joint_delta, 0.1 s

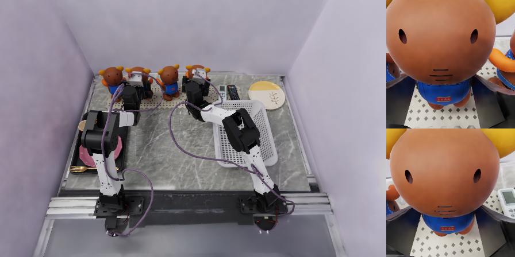R joints 35 137 98 30 42 9, 585 -29 128, 99 -12 -11, -12 -99 -5, 81. L joints -7 118 63 49 -6 3, 569 260 125, 99 -1 -10, -1 -100 -6, 81. Camera -171 12 948, 51 -2 -86, -2 -100 2

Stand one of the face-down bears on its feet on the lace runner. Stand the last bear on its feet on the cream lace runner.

R495498526414484533460 L500501513454501497459
